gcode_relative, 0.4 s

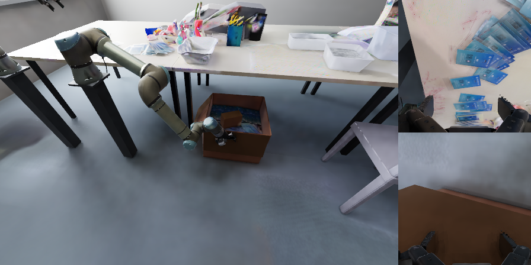R 68 -1181 -472, 27 -48 -83, -10 85 -52, 87. L 416 93 274, 3 -57 -82, 100 6 0, 87. Camera -739 -1131 450, 68 15 -72, 20 -98 -2

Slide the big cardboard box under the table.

T1 G91 G1 X7.5 Y0.6 Z2.1 A-0.1 B-0.4 C1.0 S87.6
T2 G91 G1 X0.0 Y0.0 Z0.0 A0.0 B0.0 C0.0 S87.3
